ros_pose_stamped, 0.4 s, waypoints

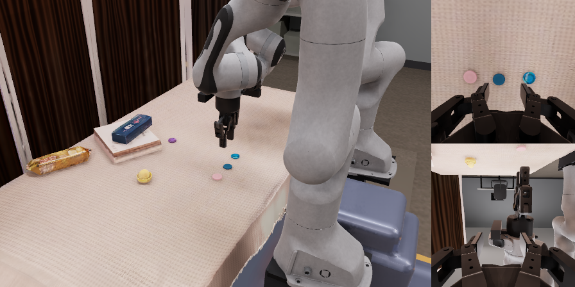R 400 -182 206, -1 100 0, -100 -1 0, 52. L 347 -32 98, 0 0 -100, 2 -100 0, 48. Camera -123 952 715, 40 -77 -50, -89 -46 1
right_pose: {position: {x: 0.3996, y: -0.1821, z: 0.2062}, orientation: {x: -0.502, y: 0.497, z: 0.503, w: 0.498}}
right_gripper: {position: 0.0519}
left_pose: {position: {x: 0.3467, y: -0.0321, z: 0.0980}, orientation: {x: -1.000, y: -0.010, z: 0.001, w: 0.002}}
left_gripper: {position: 0.0478}

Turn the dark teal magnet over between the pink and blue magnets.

right_pose: {position: {x: 0.3996, y: -0.1821, z: 0.2059}, orientation: {x: -0.501, y: 0.497, z: 0.503, w: 0.498}}
right_gripper: {position: 0.0524}
left_pose: {position: {x: 0.3395, y: -0.0203, z: 0.1168}, orientation: {x: -1.000, y: -0.006, z: 0.002, w: 0.004}}
left_gripper: {position: 0.0480}
